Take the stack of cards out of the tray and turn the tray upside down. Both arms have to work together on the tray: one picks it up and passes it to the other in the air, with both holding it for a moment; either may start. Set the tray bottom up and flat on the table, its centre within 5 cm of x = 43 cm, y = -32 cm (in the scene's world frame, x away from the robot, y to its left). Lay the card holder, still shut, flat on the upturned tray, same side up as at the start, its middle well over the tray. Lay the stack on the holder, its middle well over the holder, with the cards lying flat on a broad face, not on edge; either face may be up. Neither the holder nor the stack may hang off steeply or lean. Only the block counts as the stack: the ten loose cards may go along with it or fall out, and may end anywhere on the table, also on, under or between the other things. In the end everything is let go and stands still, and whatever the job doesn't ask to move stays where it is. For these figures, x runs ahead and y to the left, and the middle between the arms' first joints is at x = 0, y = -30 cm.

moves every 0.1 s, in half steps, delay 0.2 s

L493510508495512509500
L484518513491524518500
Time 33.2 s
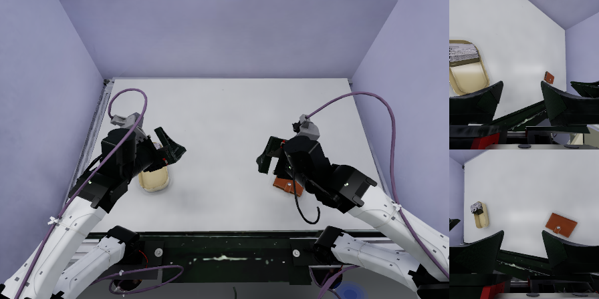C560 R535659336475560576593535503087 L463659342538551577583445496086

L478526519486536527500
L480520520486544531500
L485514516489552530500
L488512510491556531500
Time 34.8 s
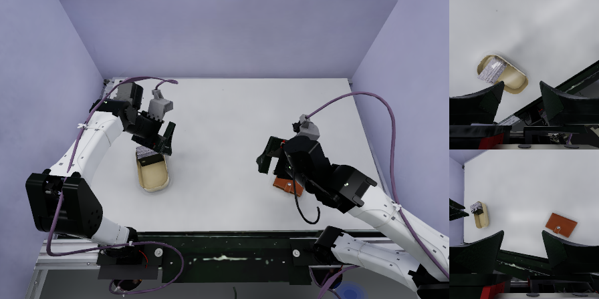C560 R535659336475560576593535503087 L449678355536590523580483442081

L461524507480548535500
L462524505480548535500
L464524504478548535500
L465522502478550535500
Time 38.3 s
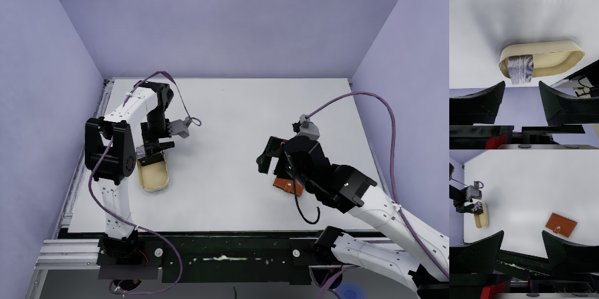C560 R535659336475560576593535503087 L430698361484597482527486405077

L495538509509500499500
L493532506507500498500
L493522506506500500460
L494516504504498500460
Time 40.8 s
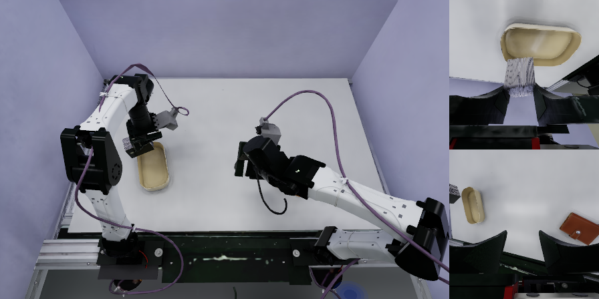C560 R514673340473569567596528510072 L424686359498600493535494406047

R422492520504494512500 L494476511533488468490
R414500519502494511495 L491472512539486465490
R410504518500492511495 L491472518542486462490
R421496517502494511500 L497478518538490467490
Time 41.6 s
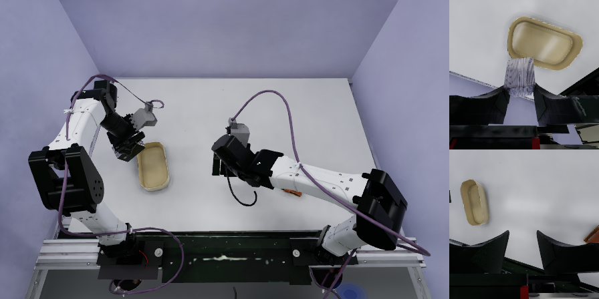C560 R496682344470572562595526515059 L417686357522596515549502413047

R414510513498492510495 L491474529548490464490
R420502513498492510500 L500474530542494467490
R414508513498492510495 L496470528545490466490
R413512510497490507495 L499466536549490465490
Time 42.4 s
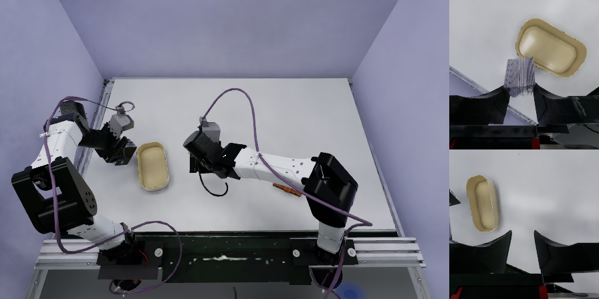C560 R476690348466575556594527521048 L411689357540583539564505424047

R423516507497490503495 L498460533549488465490
R425524500494488500495 L497456535555488463490
R434516501496490500500 L500454534551490468490
R436520500494490500500 L496452533551490466490
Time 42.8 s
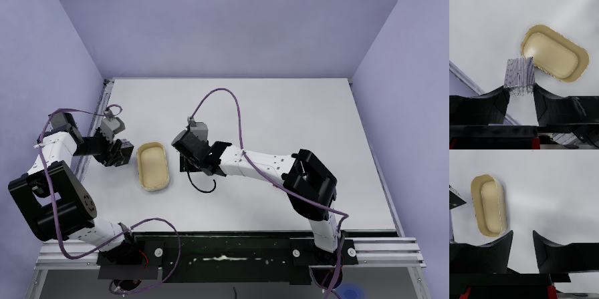C560 R465693352463575554593530523040 L409691357546572552571505430047

R449522494494490498500 L497446537552492468490
R450514496496490499500 L498446533552494468490
R455514496496490499493 L496448528550492470490
R462514492497490497493 L496444528551494472490
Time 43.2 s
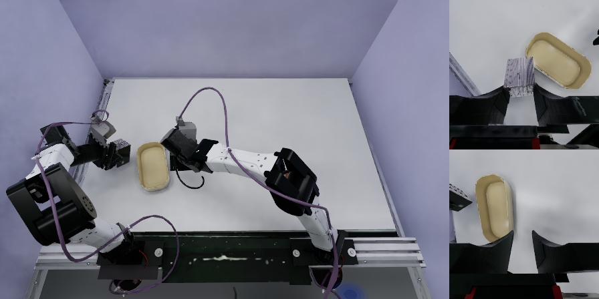C560 R457697353461576551592531525040 L407693357548559564579503438047

R464510493497490497495 L496442528550496474490
R469508491497492497500 L496440526546498479490
R476506489499492497500 L499438525542502484490
R481506489499494497500 L500440523542502484490
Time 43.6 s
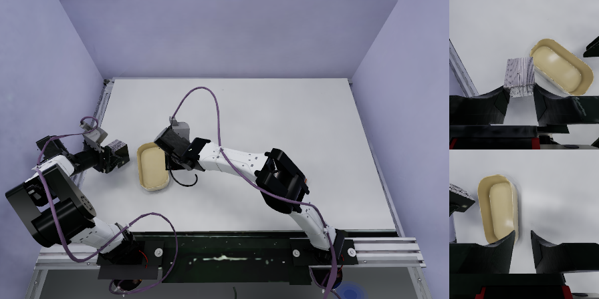C560 R452699354460578549592530526034 L405694358548547574584500445047

R480506490499494497500 L497446518541502481490
R475506493499494497500 L494450515542500479490
R473506492498492499500 L493452514542500479490
R481506489499494497500 L496452516538504484490
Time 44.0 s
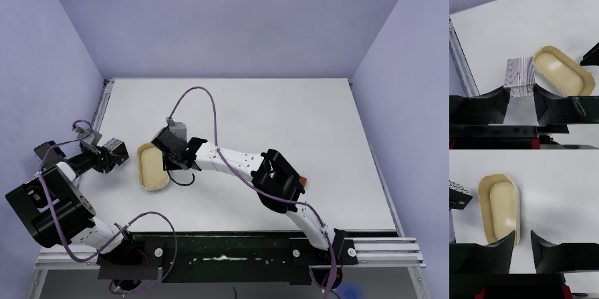C560 R450700355460578548591530527034 L404693360547537580587498450047

R488504487499494497500 L501452513533508491490
R490500488 L504450512529512498490
R489498489 L507452509526512499490
R489496489 L509458505522512500490
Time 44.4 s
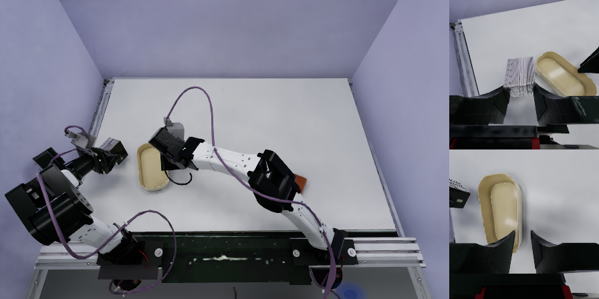C560 R449701355460579547592530527034 L402692361545528585589497454047

R489498489 L509462504520512499490
R491498490 L508468501517512500490
R494500493 L508474501515510501490
L506480500510508502490
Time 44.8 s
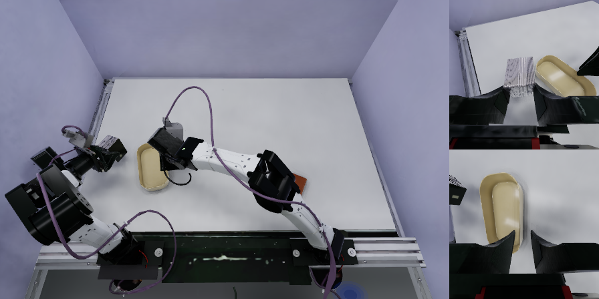C560 R448701354460579547591530529034 L402689362547524585588498452047

L506488500506506502490
L503494499
hold
hold
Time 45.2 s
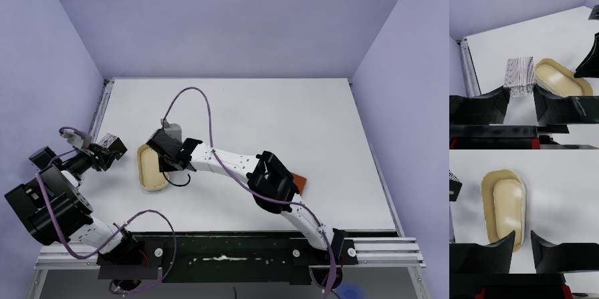C560 R447701353460579546591529530034 L403687362550520584586500449047

hold
hold
hold
L497498503
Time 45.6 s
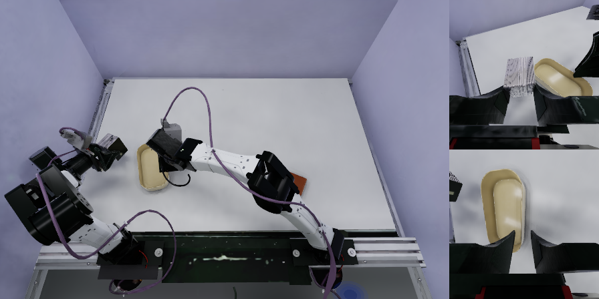C560 R447701353460579546591529530034 L404687361551520584585500448047

L495496502
L494496504
L494498504
R499504515500504500495 L494498504
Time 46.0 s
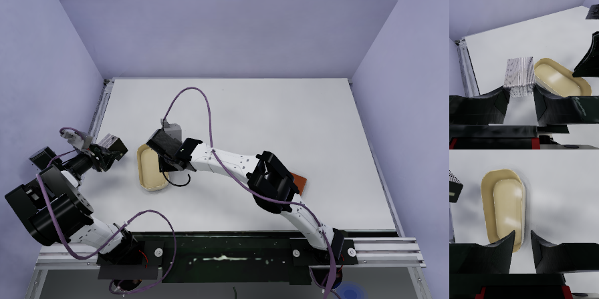C560 R447701353460579546591529530034 L404687361551520584585500448047

R498508527500506500495 L497500503
R493520531500506500500
R491532529 L497500503
R496538528
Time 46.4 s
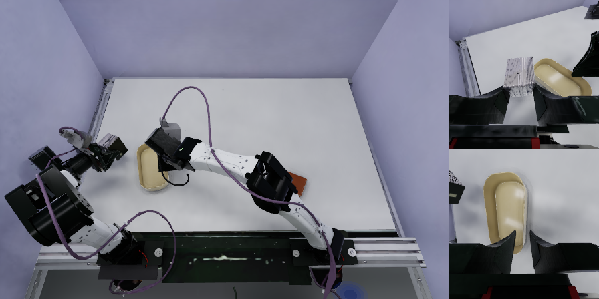C560 R445701354459578547591530530030 L404686361551520584585500448047

R496536526
R499526521
R498514516
R500506511500502500470
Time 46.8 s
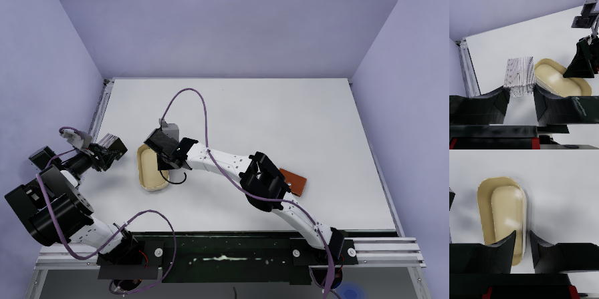C560 R444707358460579547591529528030 L404687361551520584586500448047

R504506508500502500470
R506506507498502499481
R508506507
R508506507
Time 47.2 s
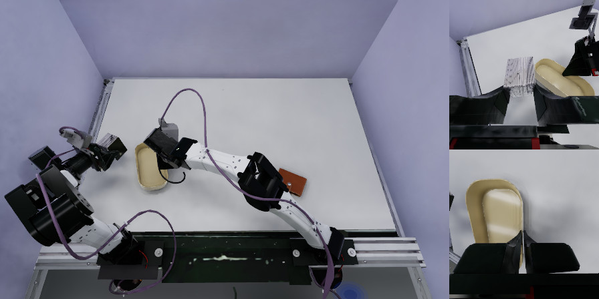C560 R443707358460578547591530528002 L403687362550520584586501449047

R506506507
R506506507
R504506506
R508482501
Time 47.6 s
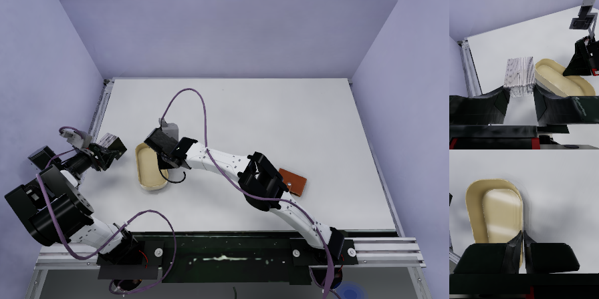C560 R443707358460579547591530528002 L403686362550520584586501449047

R513458499
R530438488
R549418478
R547420477
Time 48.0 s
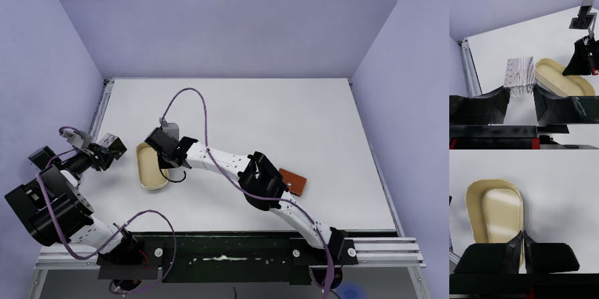C560 R444707359460579547591530527002 L403686362550520584586501449047

R547414483503504514499
R536412494505510532499
R543424499507516545499 L518508498
R534416513509520561499 L535514498
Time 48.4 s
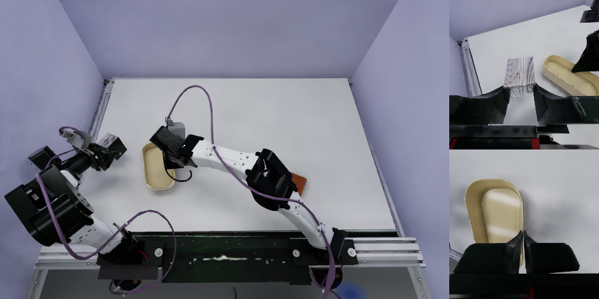C560 R454704355464582545593527526002 L403686362550520584586501449047

R519404524511524573499 L556524498
R508398529514524578499 L577534493
R504396529515526580499 L575534494
R507398526515524580499 L561530497
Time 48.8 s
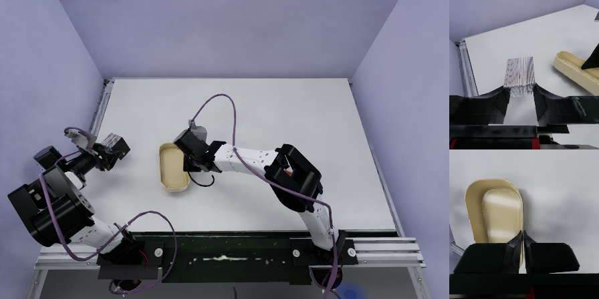C560 R466704355457576548590541515002 L410689362551520583585500447047

R511398523515524580499 L536530501504492501490
R512396524515524580499 L518536503503492503490
R516392525514524582499 L506546500502492501490
R516390525516524583499 L501554498499494502490
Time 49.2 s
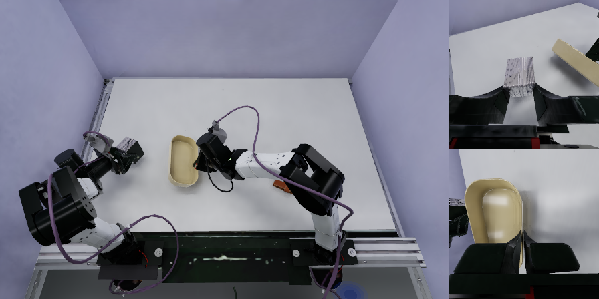C560 R474703357447564556578562504002 L418693362552520583585501447047

R521390523517524581499 L504548495
R524390522517522581499 L504538495
R509392516516516566499 L504526495
R506390517517514564499 L507520494
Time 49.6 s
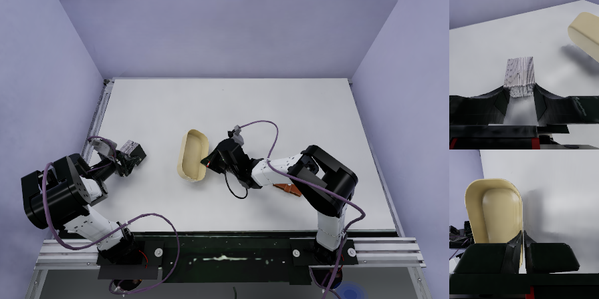C560 R482701360441549564561579495002 L418699362550520584586500449047

R505390515518512560499 L508516490
R512400509517512558499 L508516490
R511412506514510548499 L509518488
R508416507514508544499 L509520486494498498532
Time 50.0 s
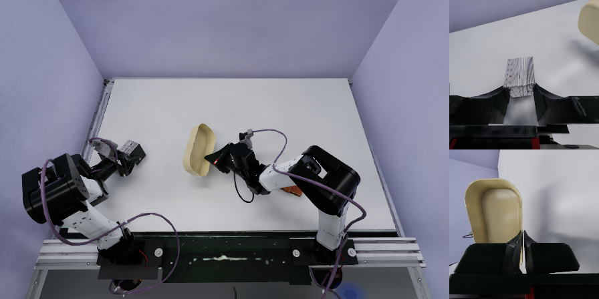C560 R486697362438536570544589493002 L417699363550519584586503449047

R506420507513506539499 L509518488494498498532
R511430504512508537499 L505514493496498499529
R515440501511508534499 L504514495495498496500
R513442500511506534499 L502514494495498496500
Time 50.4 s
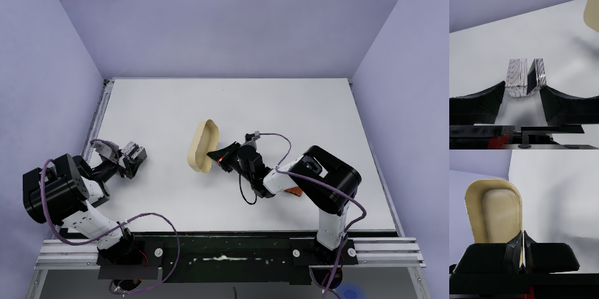C560 R488692363438528573533594493002 L418699362550519585586504449078

R513446500510506531499 L501510496495498496500
R509452504509506527499 L501506498
R504460500509504522499
R501466498506502517499
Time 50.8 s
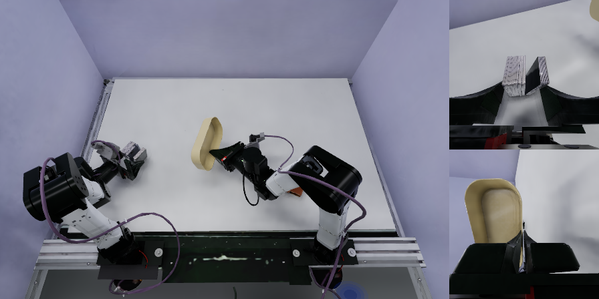C560 R490689364438521575525597493002 L418701361549520585586502449078

R501470496505502515499
R501472496506502513499
R501472496506502513499
R501474498507502511499
